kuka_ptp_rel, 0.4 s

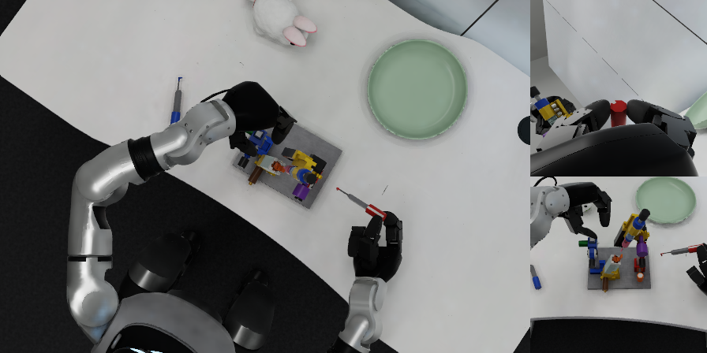R joints -7 -33 -1 5 90 29 -29, 362 -193 135, 75 52 42, 64 -38 -67, 16, tips -9 63 132, -10 88 130, -47 33 64. L joints -80 45 -62 21 -15 20 -35, 365 46 220, -34 -37 -86, 82 -56 -9, 29, tips 6 62 125, 8 100 131, 44 39 55. Camera 242 -26 1392, 6 4 -100, 50 -87 0

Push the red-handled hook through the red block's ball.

R: PTP_REL {A1 1.85, A2 10.02, A3 -6.80, A4 3.45, A5 4.67, A6 7.66, A7 8.27}
R: GRIP(0.0)
L: GRIP(35.5)
